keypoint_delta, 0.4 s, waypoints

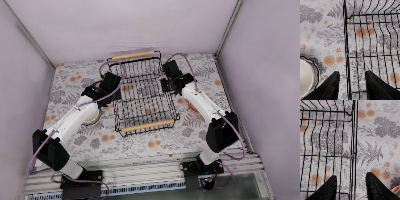R 83 801 539, -13 83 54, 97 -1 24, 34. L -203 789 483, -7 80 59, 99 -3 15, 35. Camera 1000, -1 87 49, 100 2 0

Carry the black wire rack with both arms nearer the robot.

R505463493499500503508501500 L497474491494506494486503488
